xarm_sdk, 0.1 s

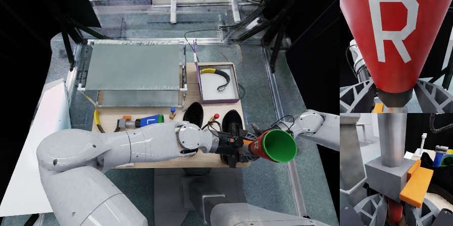R 230 -102 119, -35 88 -33, 93 38 2, 22. L 220 -98 239, -12 -97 -20, -99 13 -3, 45. Camera 165 202 792, 32 0 -95, -1 -100 0
right.set_servo_cartesian([229.6, -102.1, 119.3, 176.5, -70.5, 115.5])
right.set_gripper_position(232)
left.set_servo_cartesian([219.7, -98.3, 239.4, -171.7, -78.2, -105.7])
left.set_gripper_position(484)

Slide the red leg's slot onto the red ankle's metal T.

right.set_servo_cartesian([229.6, -102.1, 119.3, 176.4, -70.5, 115.6])
right.set_gripper_position(198)
left.set_servo_cartesian([228.7, -98.4, 239.3, -173.8, -78.2, -103.2])
left.set_gripper_position(0)
